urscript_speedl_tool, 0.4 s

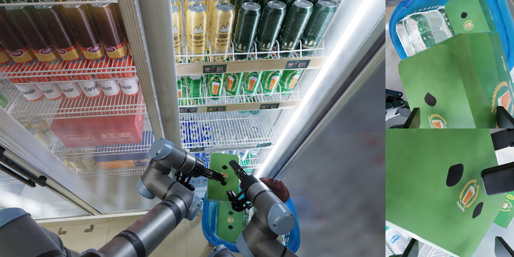R 183 779 370, -21 59 78, -57 -72 39, 88. L 95 799 339, 66 75 -1, -65 58 49, 88. Camera 890, 0 80 60, 100 0 0

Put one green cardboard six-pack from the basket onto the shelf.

speedl(in_tool([-0.038, 0.024, 0.020, 0.01, -0.05, -0.04]), a=5) # right
rq_move(0) # right
speedl(in_tool([-0.049, -0.006, -0.001, -0.08, -0.22, -0.09]), a=5) # left
rq_move(0) # left
